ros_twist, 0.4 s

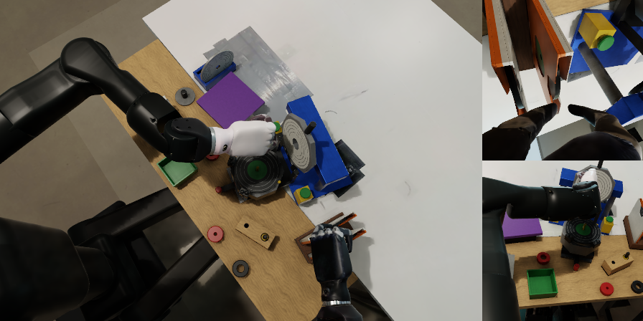R 596 -246 152, 57 32 -75, -6 94 35, 11, tips -19 90 179, -20 122 189, -27 87 128, -44 92 126, -64 97 121. L 575 26 200, 55 45 -71, 60 -80 -4, 46, tips -2 95 165, -4 162 168, 13 111 115, 30 104 112, 46 110 111. Camera 399 -187 917, 13 24 -96, 85 -52 -1

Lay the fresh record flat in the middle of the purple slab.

right_twist: {linear: {x: 0.000, y: 0.000, z: 0.000}, angular: {x: 0.00, y: 0.00, z: 0.00}}
right_gripper: {position: 0.016}
right_thumb: {thumb_x: 0.000, thumb_y: 0.000, thumb_z: 0.000}
right_index: {index_x: 0.000, index_y: 0.000, index_z: 0.000}
right_middle: {middle_x: 0.000, middle_y: 0.000, middle_z: 0.000}
right_ring: {ring_x: 0.000, ring_y: 0.000, ring_z: 0.000}
right_little: {little_x: 0.000, little_y: 0.000, little_z: 0.000}
left_twist: {linear: {x: -0.058, y: -0.096, z: -0.032}, angular: {x: 0.04, y: -0.21, z: -0.16}}
left_gripper: {position: 0.050}
left_thumb: {thumb_x: 0.000, thumb_y: 0.000, thumb_z: 0.000}
left_index: {index_x: 0.000, index_y: 0.000, index_z: 0.000}
left_middle: {middle_x: 0.000, middle_y: 0.000, middle_z: 0.000}
left_ring: {ring_x: 0.000, ring_y: 0.000, ring_z: 0.000}
left_little: {little_x: 0.000, little_y: 0.000, little_z: 0.000}
